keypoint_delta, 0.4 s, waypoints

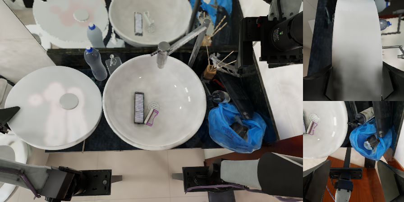R 270 383 261, -2 91 41, 100 0 4, 84. L -507 682 225, 38 15 91, 28 -96 4, 64. Camera 811, 2 93 37, 100 -2 0

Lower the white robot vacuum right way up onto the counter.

R500500500495500500504500500 L513531493489527497522452501
